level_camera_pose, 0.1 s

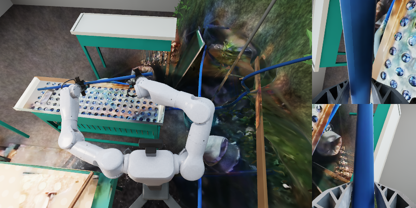R -130 836 723, -24 50 83, -27 -86 44, 22. L -570 1012 800, -3 60 80, 21 79 -58, 22. Camera 1279, -1 86 52, 100 2 0
R468709431476550583473414544022 L357753450497560580521579442022

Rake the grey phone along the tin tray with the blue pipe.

R467709431477550584473414543000 L357753450498560580522578442000
